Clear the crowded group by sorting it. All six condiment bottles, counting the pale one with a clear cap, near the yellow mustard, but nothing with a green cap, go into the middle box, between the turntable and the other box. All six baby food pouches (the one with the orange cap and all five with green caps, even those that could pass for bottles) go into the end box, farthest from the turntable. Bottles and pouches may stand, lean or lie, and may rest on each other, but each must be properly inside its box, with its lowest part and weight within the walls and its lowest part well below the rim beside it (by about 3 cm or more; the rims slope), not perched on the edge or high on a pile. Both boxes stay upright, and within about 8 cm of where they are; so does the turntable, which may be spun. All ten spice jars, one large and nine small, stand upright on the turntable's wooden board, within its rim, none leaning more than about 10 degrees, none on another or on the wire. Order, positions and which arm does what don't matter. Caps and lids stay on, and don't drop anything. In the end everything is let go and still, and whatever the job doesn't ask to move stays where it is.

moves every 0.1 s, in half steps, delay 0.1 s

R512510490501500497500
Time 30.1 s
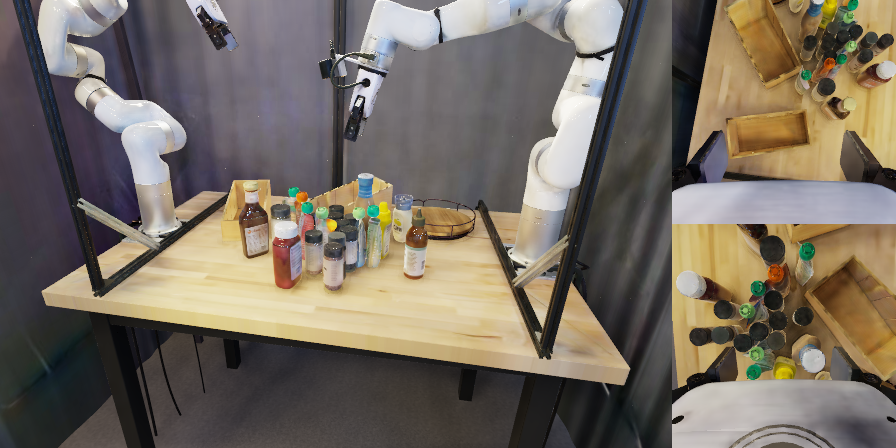C523 R511547499473596504477498403089e635479482 L431496539548588495506502600089e318503558

R524520478500500496500
R553540452498496489487
R576558433498496485487
R588568423498496482480
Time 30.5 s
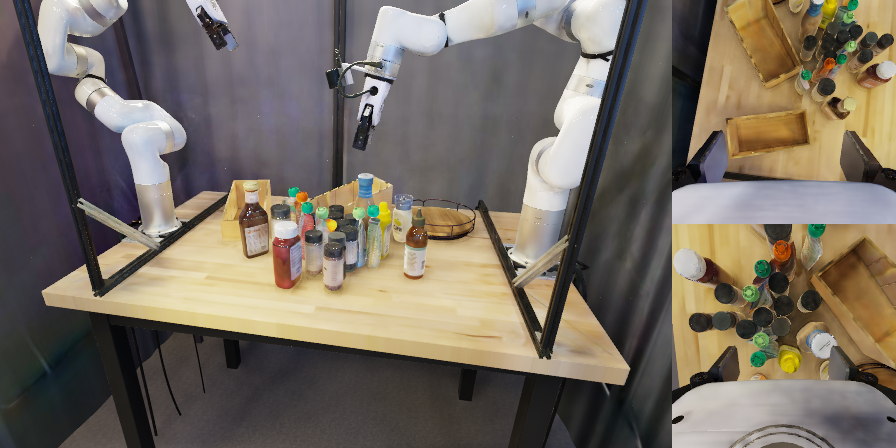C523 R521555490480598503478498402078e640480481 L431496539548588495506502600089e318503558

R593570422498496482487
R593572422498496482482
R594574424498494482488
R581574434499494484485
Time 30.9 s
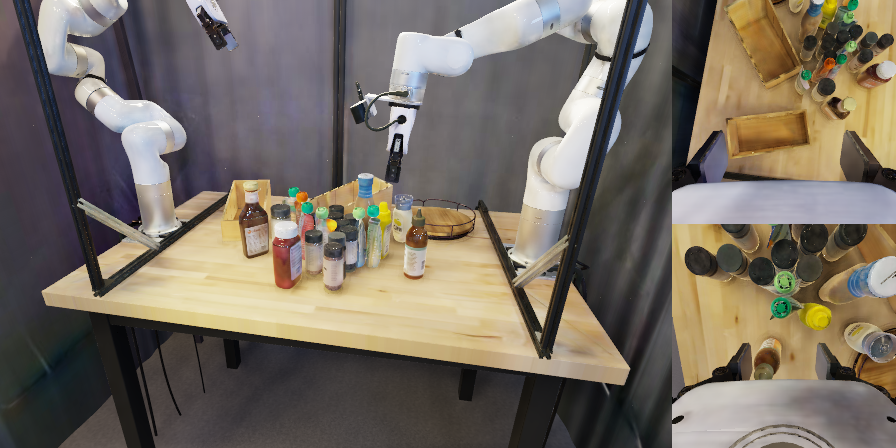C523 R539569474493600500480499402058e647481479 L431496539548588495506502600089e318503558

R572574442500496486490
R546558464501498490492
R524540482
R508518495
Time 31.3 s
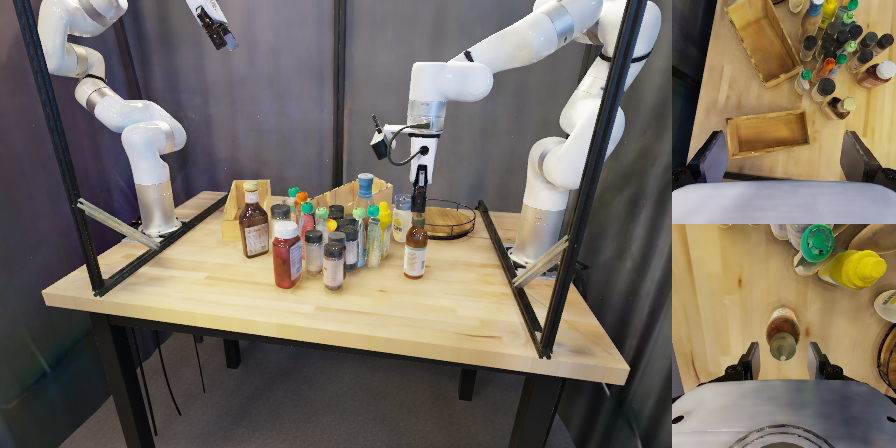C523 R549580466499600500482500402048e650481479 L431496539548588495506502600089e318503558

R506508498
hold
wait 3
R502510499499500498500
R502522499
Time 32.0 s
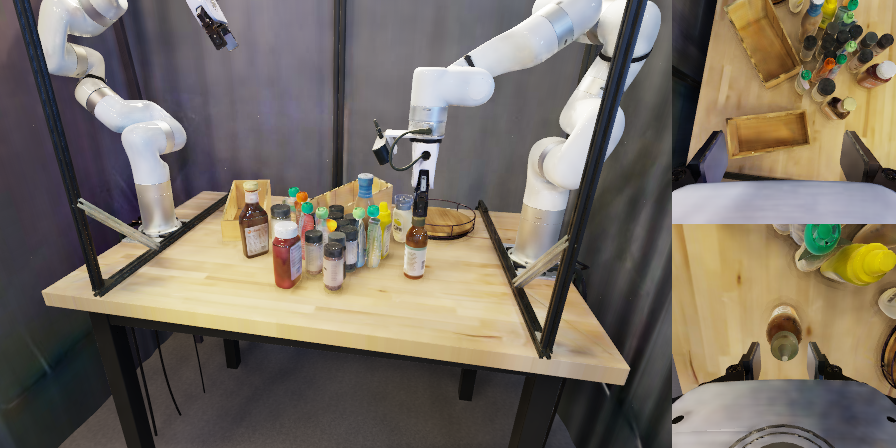C523 R550582465500600500482500402047e650481479 L431496539548588495506502600089e318503558

R503528501
R503528501
R500522500
R500516500
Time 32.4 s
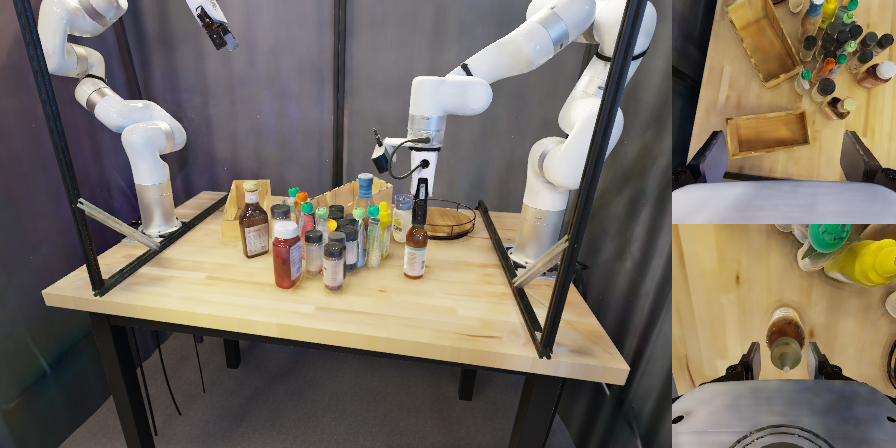C523 R549587465500600500482500402047e647481479 L431496539548588495506502600089e318503558

R500508500499500498460
R501504502500500500460
R499500503500500500464
R501500502500500500470
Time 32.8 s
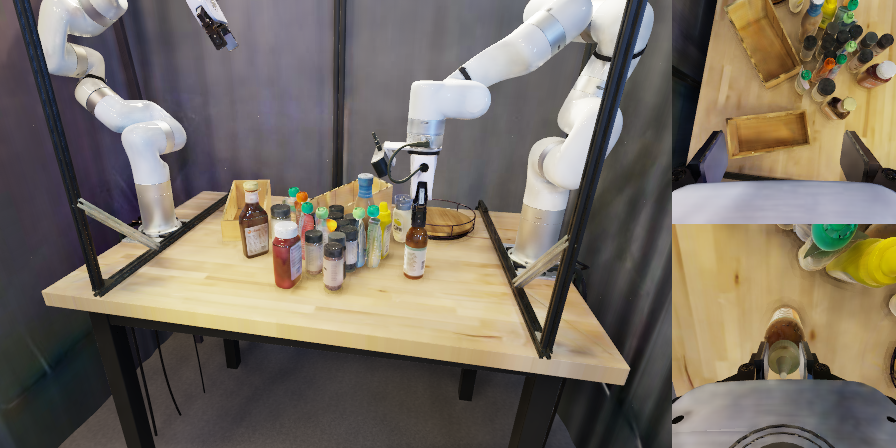C523 R549588465500600500483500402030e646481479 L431496539548588495506502600089e318503558

R500500500500500500470
R500500500500500500470
R493482500 L501510494500498500500
R487462499 L502518492501496502500
R483418499 L503538479502492506500
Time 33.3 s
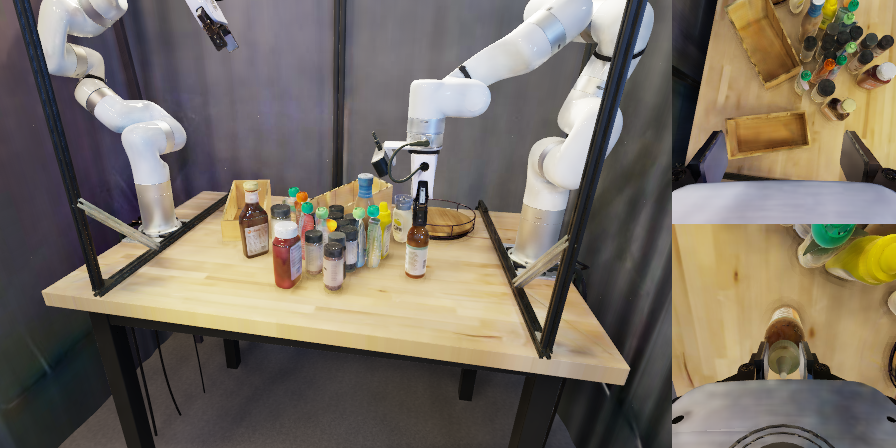C523 R550587465502600500483500402030e647481479 L431497538548588496505502600089e317503557

R484386501 L508554469500488507500
R481366500498500508490 L514572458501488509492
R487360499499500506490 L515582453502484511492
R490360504 L516588450502484511490
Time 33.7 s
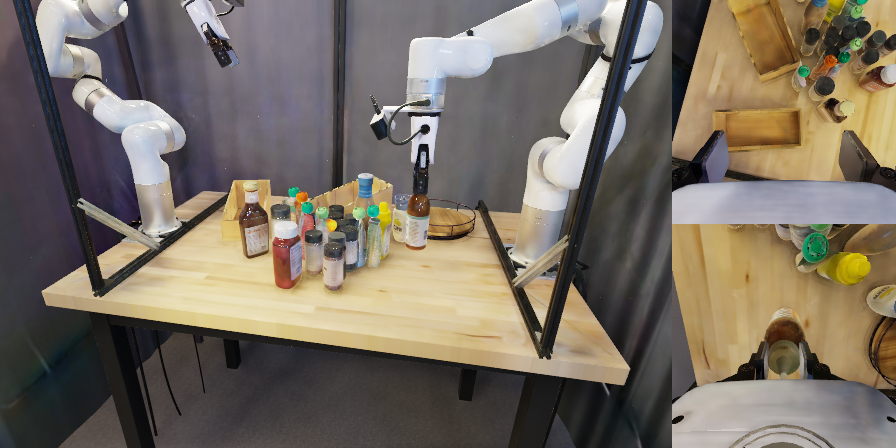C523 R549565465502600500483500401030e651482479 L433509531544590500495503600085e316502555

R486362509499502506490 L517588452502484511494
R479382534 L515586453502484511492
R470398557 L514586451502484511494
R460432587 L514586451500484512492
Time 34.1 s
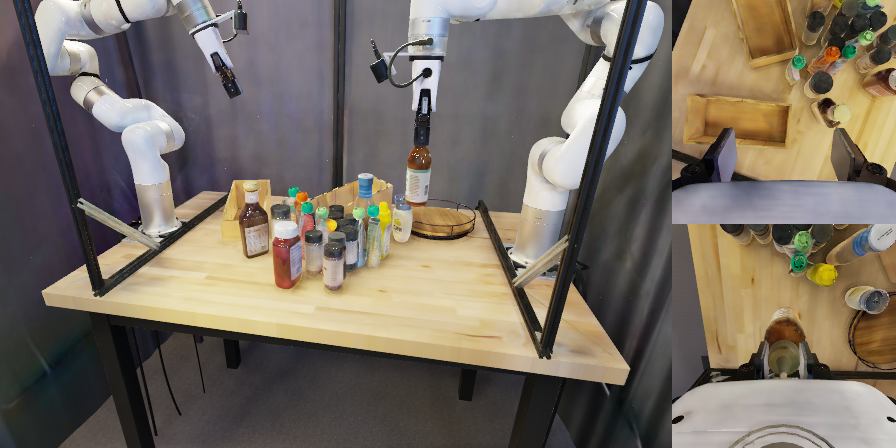C523 R546538471502600499483500401030e650482480 L438528519537593506480502598074e318499550

R448454604 L515586453500484512494
R446478617 L516586454500484512492
R443492619 L515586453500484512495
R443500619 L513586454500484512492
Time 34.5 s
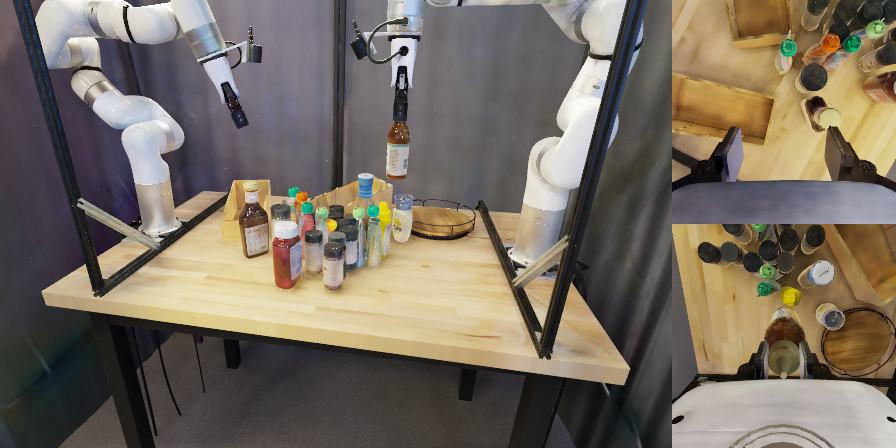C523 R537532491500600499483499401030e641480482 L441542510531595508468502595066e323493546

R440500618 L513586454500484512494
R437500621 L515584453499484510492
R438500622 L513580454499486510495
R441502623 L511568462499490510494
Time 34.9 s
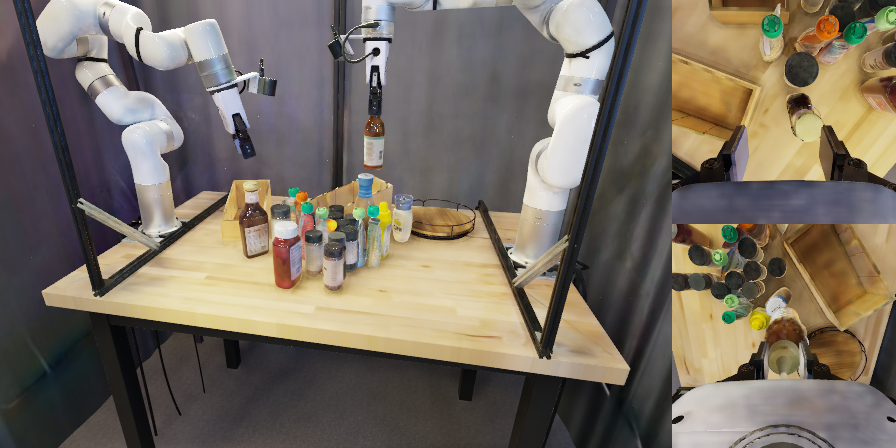C523 R525532515500600499483499401030e625480487 L445559500523597510456501590058e333486540

R440502621 L511556469498492508500
R443514619 L508536479499494506500
R445524618 L504522488499496503500
R456552599 L503508493
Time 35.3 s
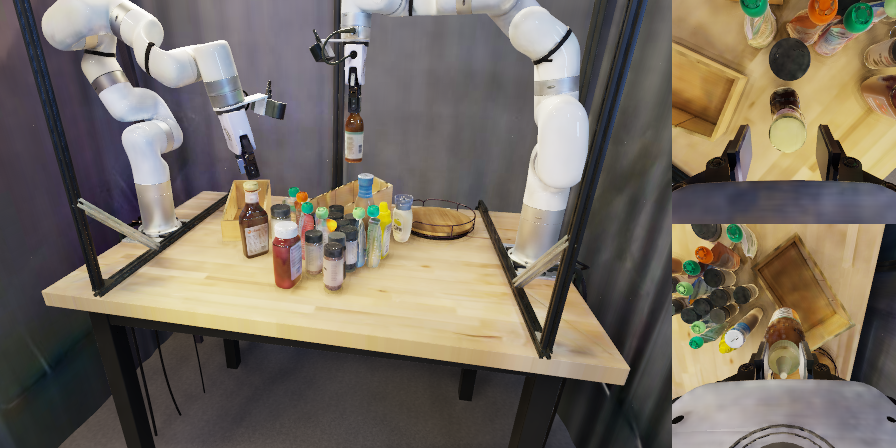C523 R512535542500600499483499401030e606485495 L447569494519598510451501587054e342482536

R464576582
R481592548
R493598526
R498570508
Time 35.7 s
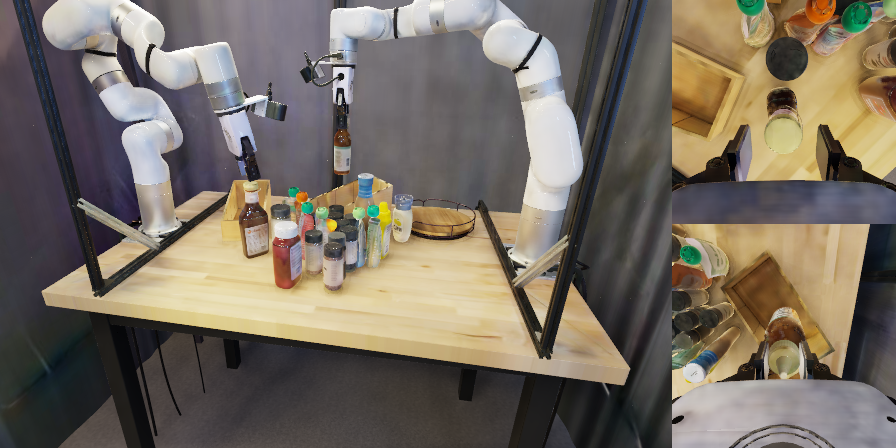C523 R506550554499600500482500402030e598489500 L447569494518598510450501587054e343482536

R499544506
R495516503
R498506501
hold
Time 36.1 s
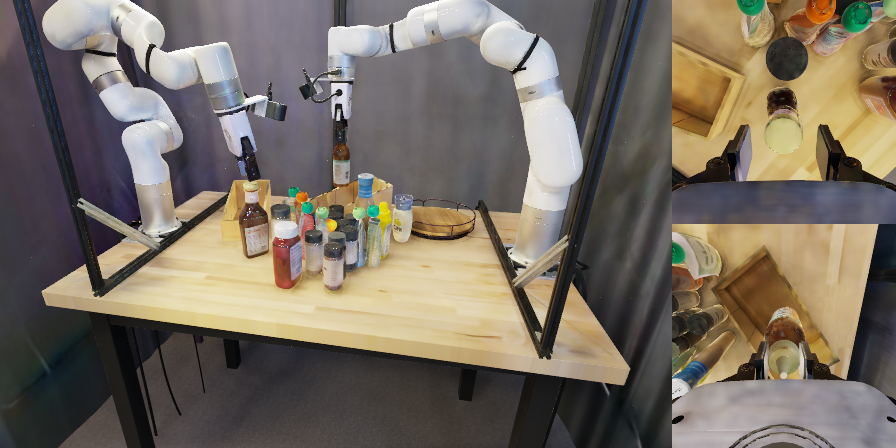C523 R506558555501600499482499402030e597490501 L447569494518598510450501587054e343482536

hold
R501496502
R501496502
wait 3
R504516500502500499490 L500506500
R508534497 L500512500
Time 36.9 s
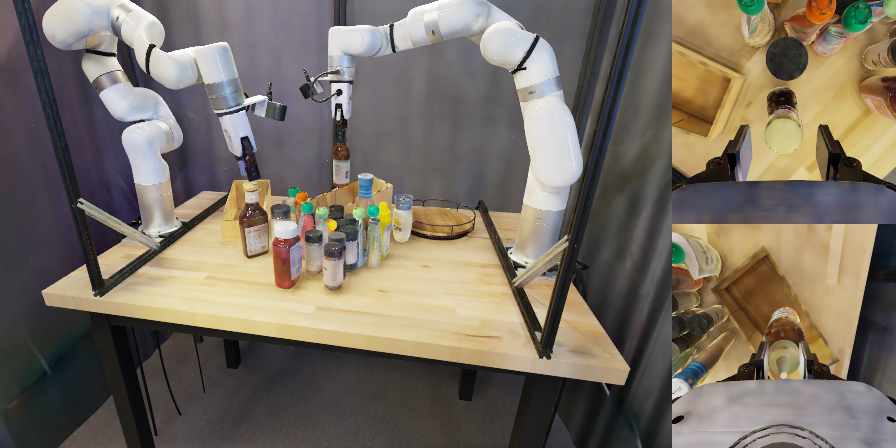C523 R506558555500600500482500402030e597490501 L447570494518598510450501587054e343482536

R510564494 L498520501503500501500
R508584495 L499526503
R506594494 L498524501
R502594496 L498522501
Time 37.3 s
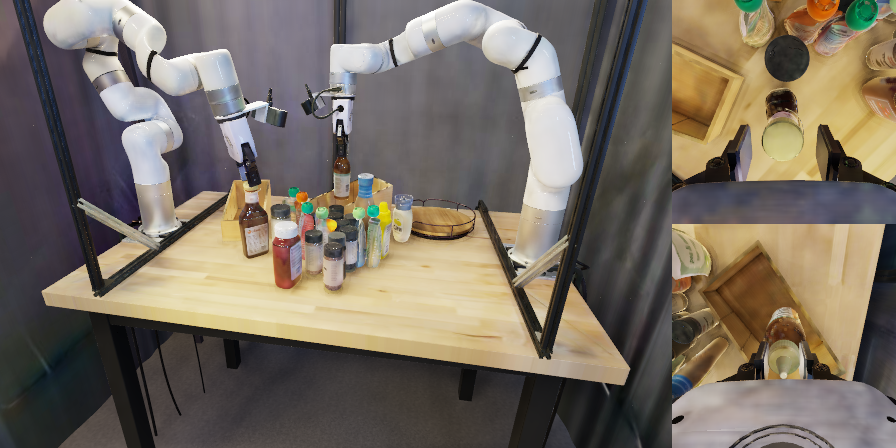C523 R507573555500600500482500402030e597490501 L447574494518598511450500587054e344482535

R501574497 L500516500
R501554497501500497490 L499514503
R498532501 L501510502
R499522498 L500508500
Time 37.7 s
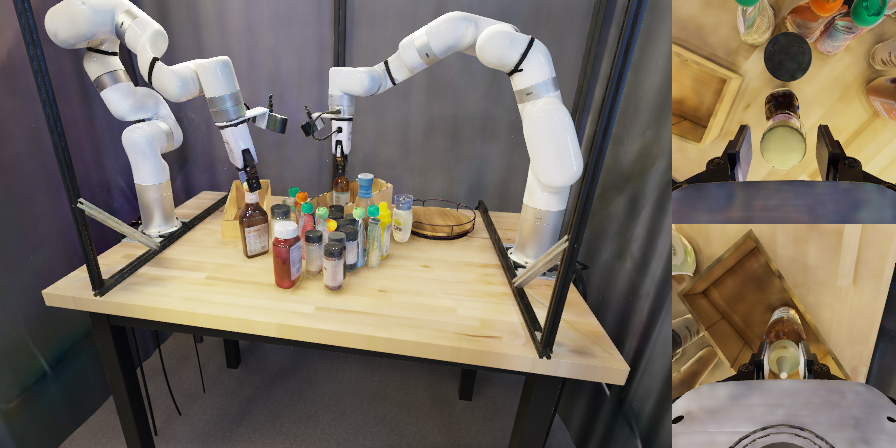C523 R506584555501600501482501402030e595492502 L447577494518598511450500587054e345481535

R500512500500498500514 L500504500500500500460
R500506500500498500514 L500502500500500500460
R500502500500500500512 L500500500500500500460
L500500500500500500467
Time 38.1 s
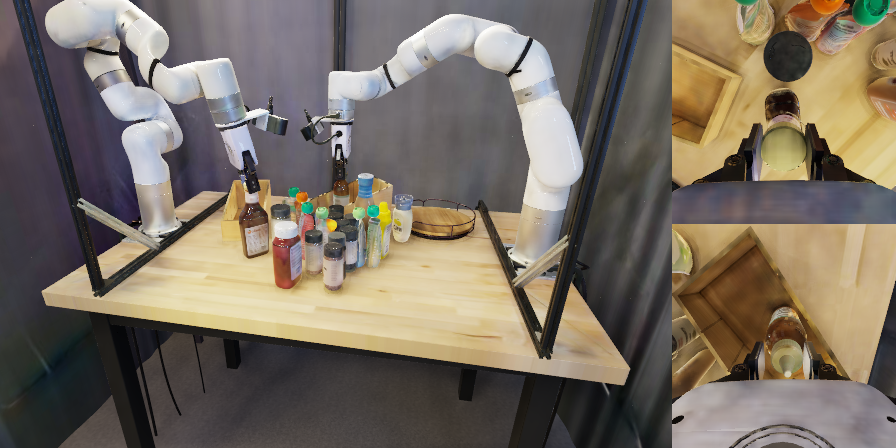C523 R506586555500600501483501402042e594492502 L447577494518598511450500587034e346481535

L500500500500500500467
L500500500500500500467
R498488501 L505478497
R497474502 L508456495
R495448503 L514422491
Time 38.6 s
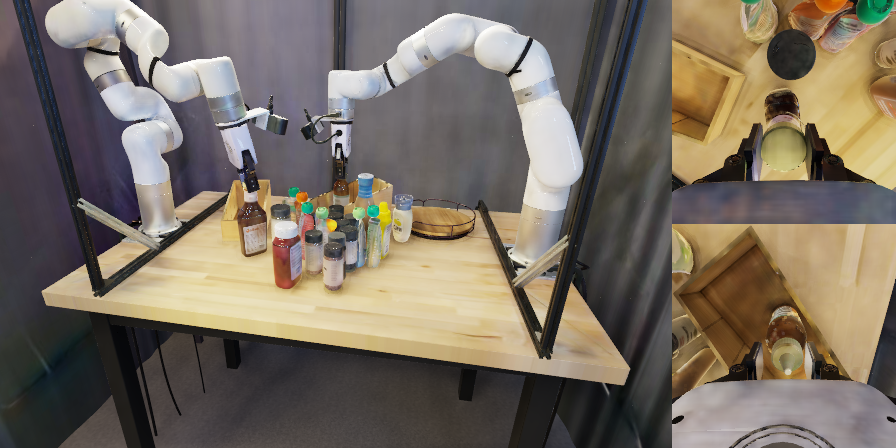C523 R506585555501600501483501402042e595492502 L447575494517598512450498587034e345481535

R497430502 L512402493
R511430502501504502500 L512394493497502495490
R529440501501506502500 L508394495
R567456500500510500500 L507394496
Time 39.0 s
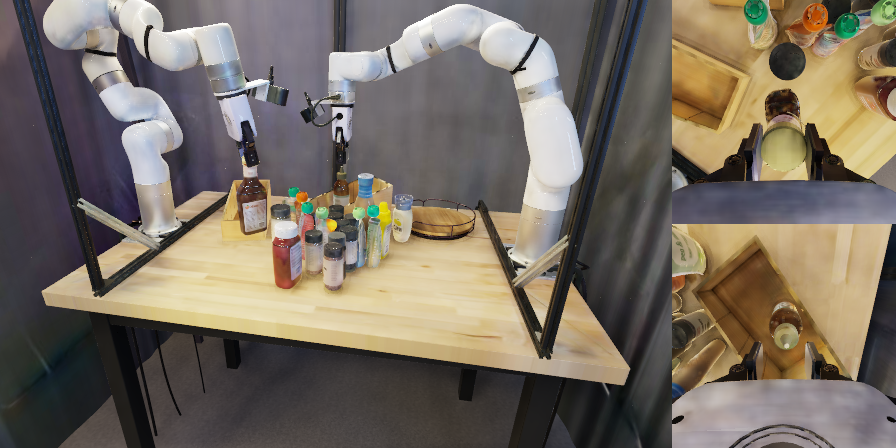C523 R508572555501600500481501402042e598489500 L447558494516598511450498587034e343482536

R593466500500516500500 L505394497
R610478501500520500500 L515404509
R613486499500520500500 L528412522
R615494498500518500500 L558434553499502498490
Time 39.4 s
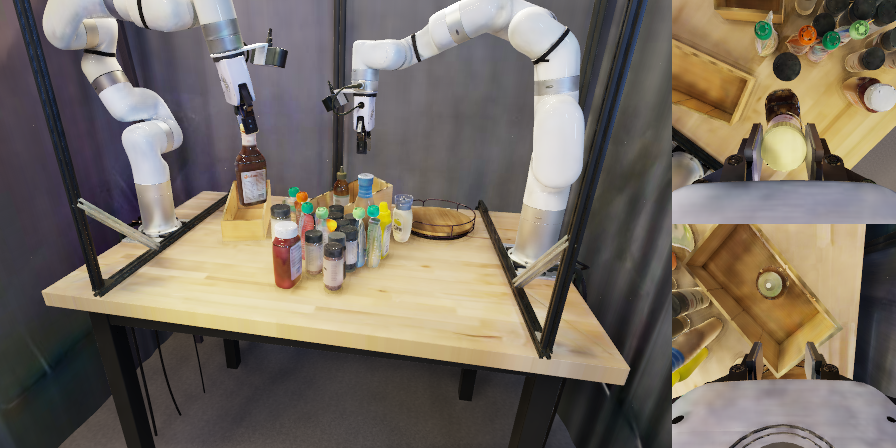C523 R526566555501600501469501405042e613483495 L449538495517598511451499587034e343482536

R612496498498518501500 L584448577499504498490
R612498498497520499500 L598466594499502498490
R612498500500520500500 L602472594499504498490
R610498499500520500500 L604478593500504500490
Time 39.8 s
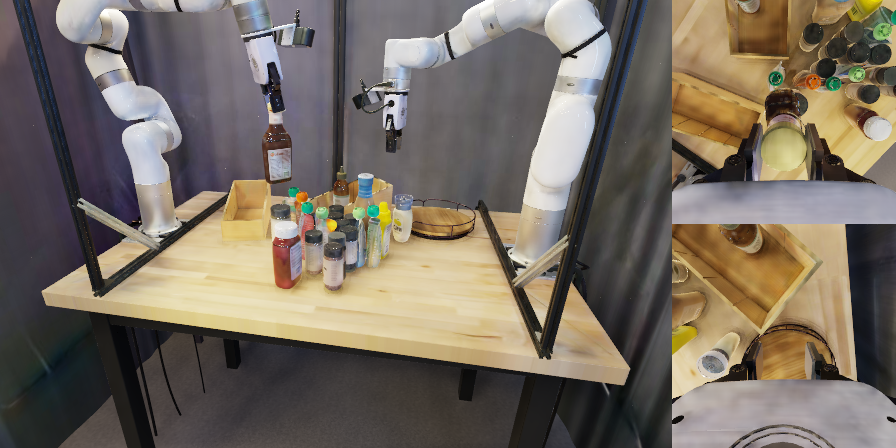C523 R549565556501600501456501410042e630480489 L466529511518598510455499589034e353480534

R612496498498520501500 L607478593499504498490
R612496498498520501505 L608480595499504498490
R610496499498520501505 L608480595499504498490
R610498499500520500500 L609478597499504498490
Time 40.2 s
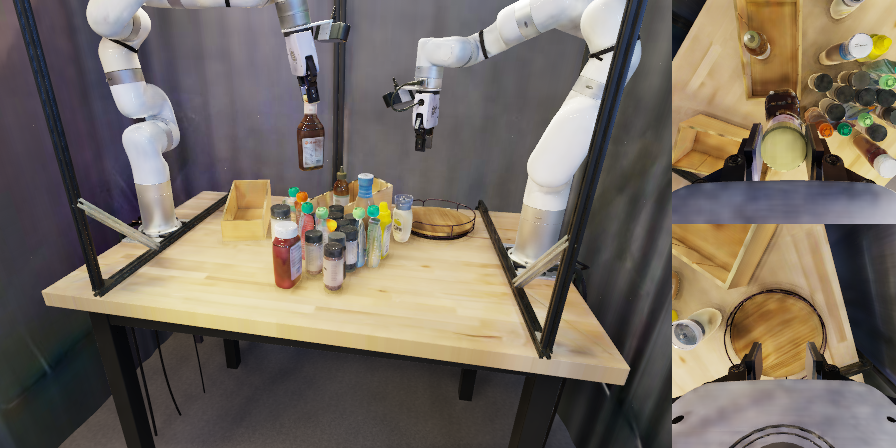C523 R575564556501600500442500419046e647481479 L490525533518598508461499592035e373479533

R609498500501520502500 L610478599501502497490
R608498498499518503500 L607486598501502497490
R610496499498520501500 L605496595502504499490
R608496498498520501500 L589528584502504499490
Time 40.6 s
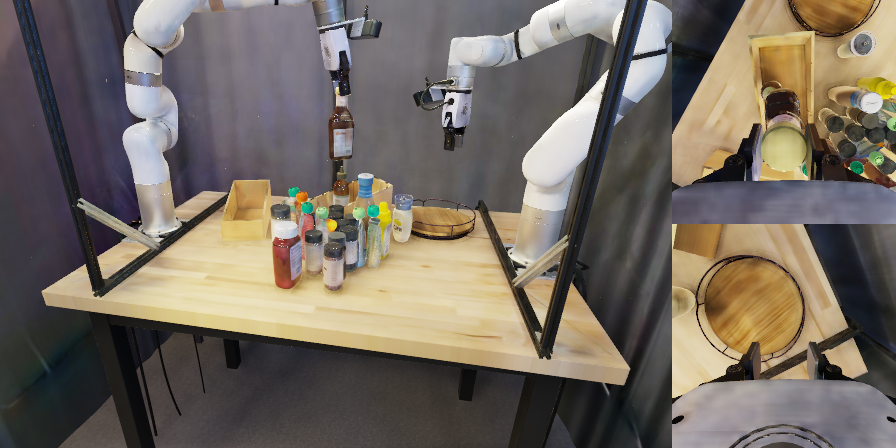C523 R599564556501600500431501428047e658486469 L511523553518598507465500594035e394484533

R606496499501520502500 L576554571
R592498499501518502500 L544582543500502500490
R576500497499514503500 L525596524
R550500497498508501500 L507574507
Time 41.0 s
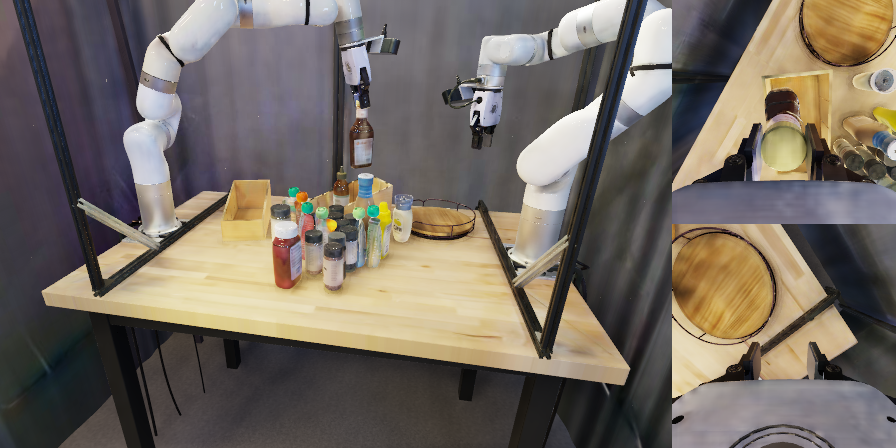C523 R616563556500600500423500436047e663490461 L522536563520598507466500594035e406489536

R532500499500506500500 L505546504
R513500499 L506516501
R503500498
R502502499 L503494501
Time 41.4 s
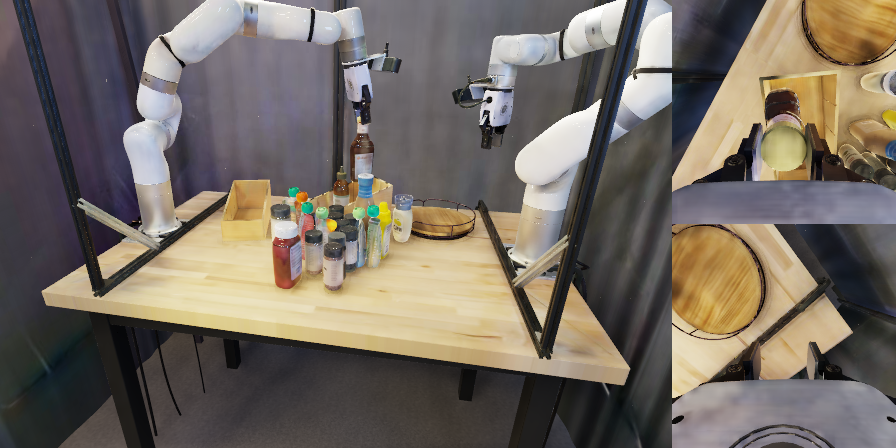C523 R622563556500600500421500439047e664491458 L523545563519598507466500594035e407490536

L503494501
L503494501
L500494500
L500494500
L501494502
L503494501
L503494501
L502494499
L502494499
L500494500
L498502501501496497490
L497510499501490497490
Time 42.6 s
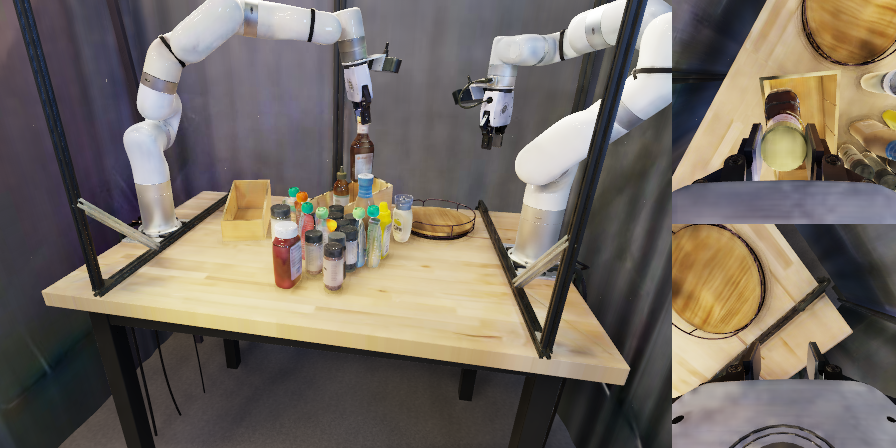C523 R622563556500600500421500439047e664491458 L523545564519598507465500594035e406490536

L494532499500488500490
L496548500500490500490
L494564502
L496568500
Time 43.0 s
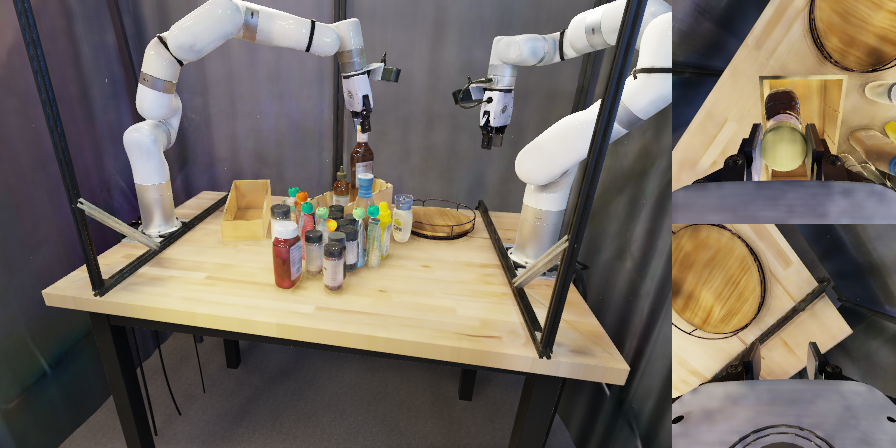C523 R622563556500600500421500439047e664491458 L522555564520598509458500591035e406489535

L497570499
L499572498
L499564498
L499554498
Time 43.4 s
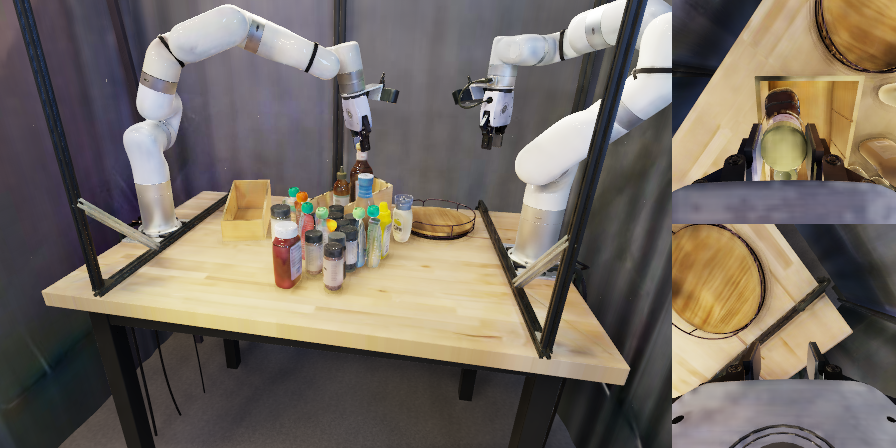C523 R622563556500600500421500439047e664491458 L522568564519598509458500591035e407490535

L504534500
L504520500
L506506501500500500514
L503500501500500500514
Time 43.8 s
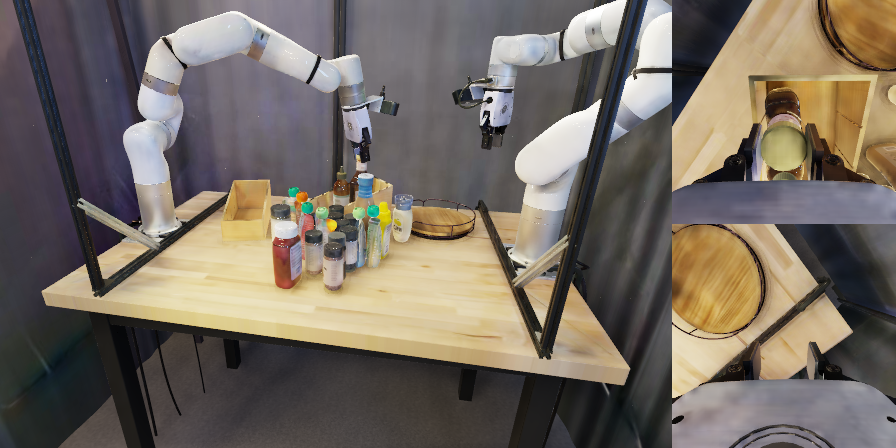C523 R622563556500600500421500439047e664491458 L523575564518598509458500591035e408491535

L503496501501500497512
hold
hold
hold
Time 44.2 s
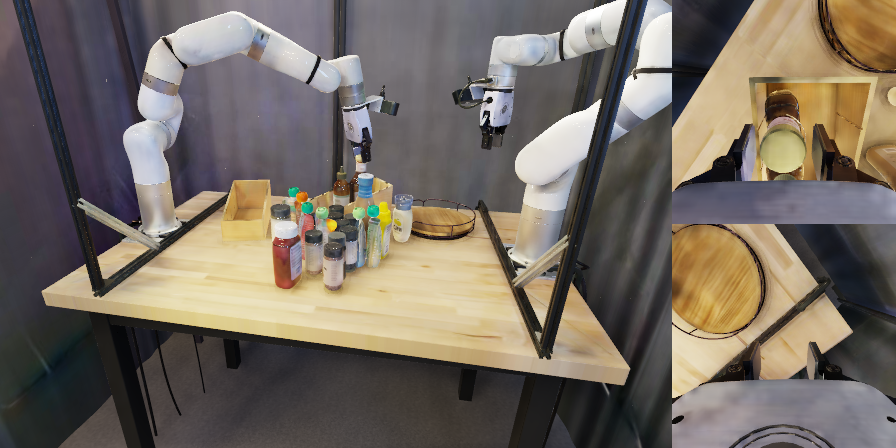C523 R622563556500600500421500439047e664491458 L523575564519598509458500591047e408491535

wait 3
R489504493 L503480501
R477508486 L506460501
R449518471500498500505 L506432501
R427526459500498500505 L501416502
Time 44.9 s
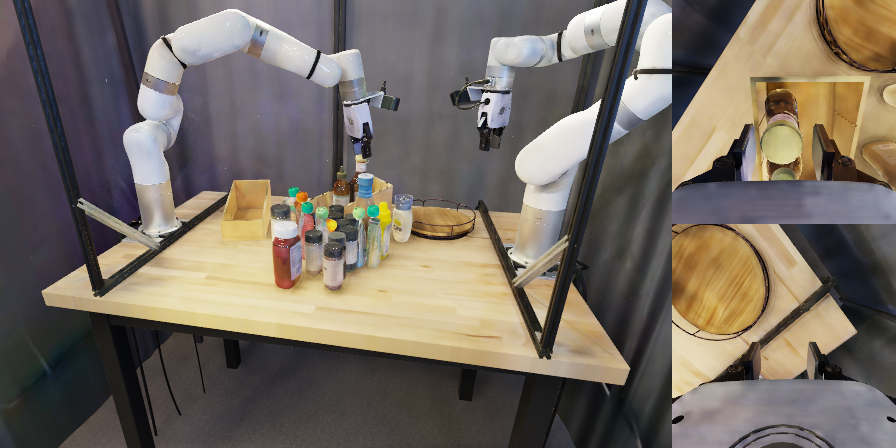C523 R617565553500600500420500440048e664492458 L523568564518598509458500591047e406490535

R413532449499496498507 L471428495500500500500
R406534446 L438448487498500504500
R404536445499494498505 L399476479495500508500
R406538446499494498500 L379490477495500508500
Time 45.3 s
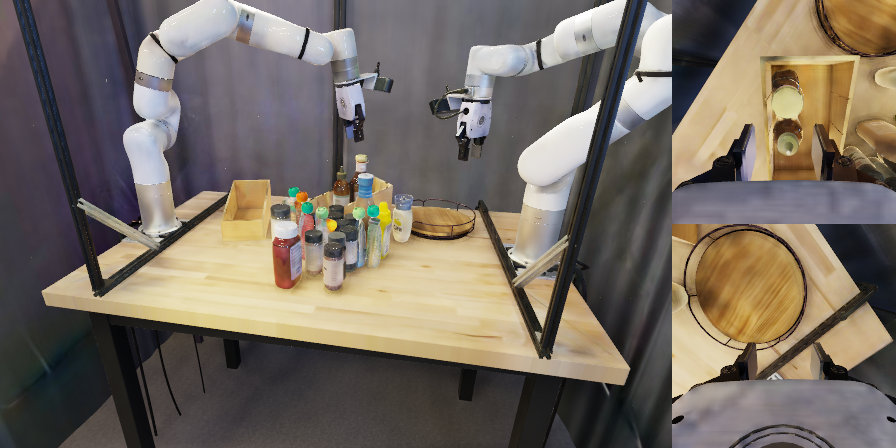C523 R597571542499600500421499439055e663490460 L511557561516598508458500591047e396485534

R407536447501496497505 L370504474496500509500
R407536447 L370510474496500509500
R406536446499494498505 L369514472494500509500
R406538446499494498500 L371514473494500509500
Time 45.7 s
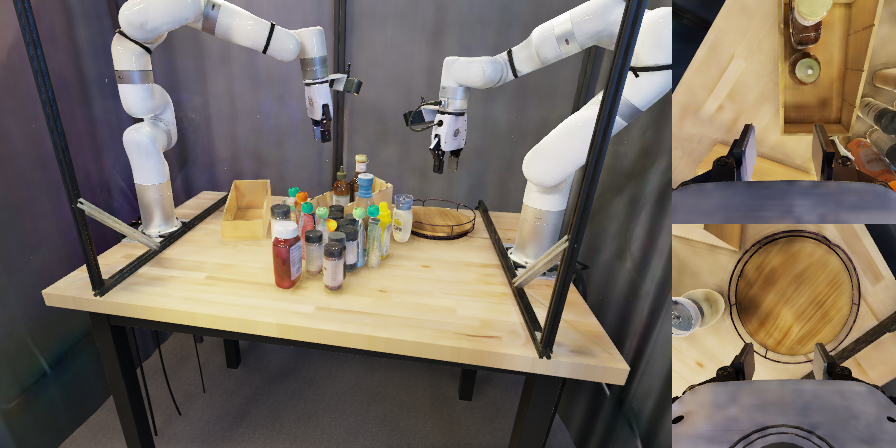C523 R580578533499600500421499438059e659487466 L488558557510599505458500591047e377479535

R406536448501496497505 L371512473495500510500
R406536448 L372512470496502509500
R417530455 L386512473495502508500
R428528461 L395512477494500506500
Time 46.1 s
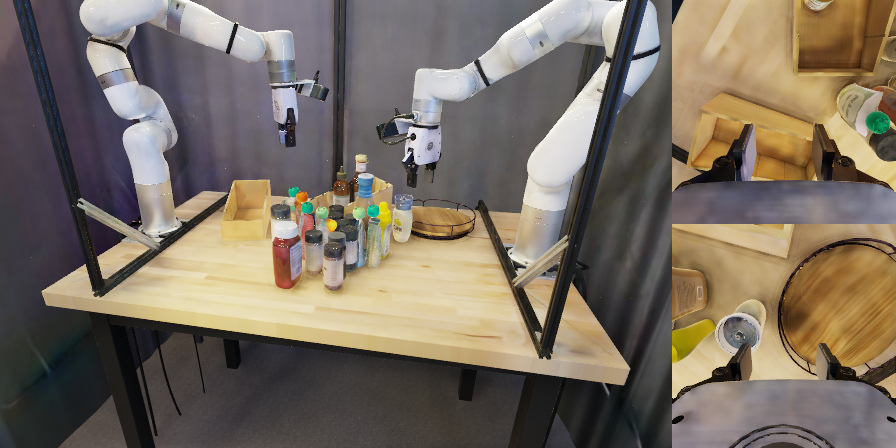C523 R560585523500600500422500438064e648482474 L461561551503600502458500591047e356479536

R448518474 L427508485
R468512483 L454504491499500503500
R483502492 L478502495
R495500496 L494500499
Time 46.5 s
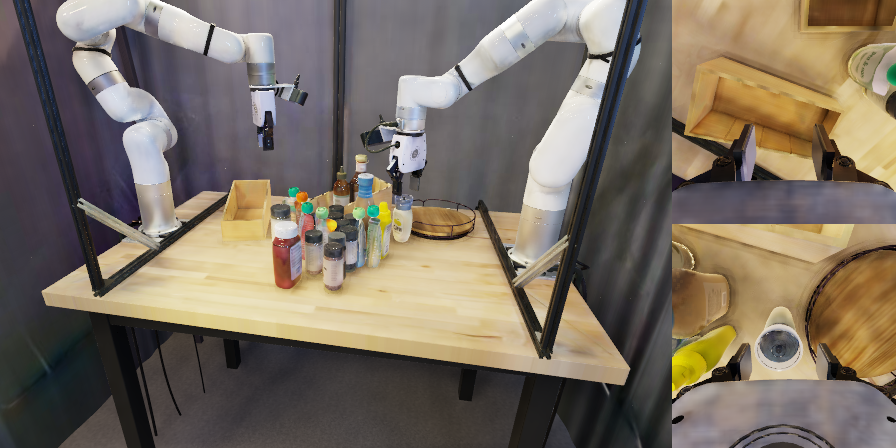C523 R550588518500600500423500437064e640480479 L448563548500600500458500591047e343482536

hold
hold
R499514498
R501530497
R504540495500498500500
